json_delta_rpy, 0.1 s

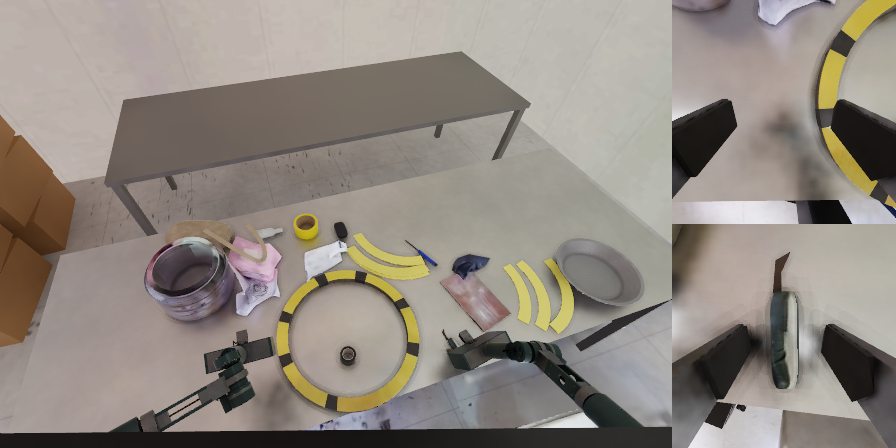R 447 -384 20, 34 15 -93, 41 -91 1, 58. L 405 238 140, 36 10 -93, 26 -97 -1, 76. Base. Camera 109 -1 1034, 64 0 -77, -1 -100 0

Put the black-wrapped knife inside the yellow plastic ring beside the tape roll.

{"right": {"position": {"x": 0.1, "y": 0.4, "z": -0.4}, "rotation": {"roll": 0.0, "pitch": 0.0, "yaw": -0.2}, "grip": 0.23}}
